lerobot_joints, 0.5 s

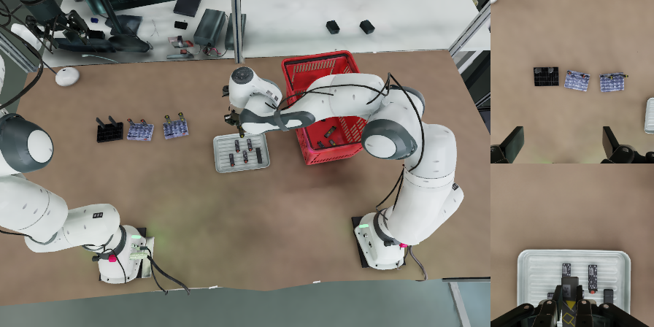R joints 34 33 20 -94 -18 130 55, 453 19 165, 11 3 -99, 12 -99 -2, 19. L joints 10 4 -10 -78 1 81 -4, 556 552 531, -1 -1 -100, 10 -99 1, 88. Camera -175 15 1166, 41 -1 -91, -5 -100 -1
{"right_j1.pos": 33.7, "right_j2.pos": 32.7, "right_j3.pos": 19.9, "right_j4.pos": -94.1, "right_j5.pos": -17.9, "right_j6.pos": 130.1, "right_j7.pos": 55.2, "right_grip.pos": 22, "left_j1.pos": 10.1, "left_j2.pos": 3.7, "left_j3.pos": -9.9, "left_j4.pos": -77.7, "left_j5.pos": 0.7, "left_j6.pos": 80.9, "left_j7.pos": -4.3, "left_grip.pos": 100}

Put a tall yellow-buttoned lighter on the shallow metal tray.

{"right_j1.pos": 46.0, "right_j2.pos": 50.6, "right_j3.pos": 13.5, "right_j4.pos": -79.7, "right_j5.pos": -25.4, "right_j6.pos": 135.1, "right_j7.pos": 68.2, "right_grip.pos": 0, "left_j1.pos": 10.1, "left_j2.pos": 3.7, "left_j3.pos": -9.9, "left_j4.pos": -77.7, "left_j5.pos": 0.7, "left_j6.pos": 80.9, "left_j7.pos": -4.3, "left_grip.pos": 100}
